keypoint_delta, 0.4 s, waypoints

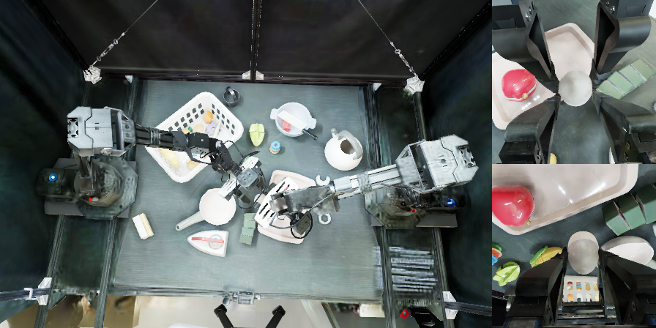R 62 965 193, -25 95 19, -64 -2 -77, 34. L 47 984 205, 59 61 -53, -67 0 -74, 37. Camera 1056, 1 95 30, 100 -1 0

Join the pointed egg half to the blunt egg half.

R500499501495501488515502512 L501497500513498512490498486
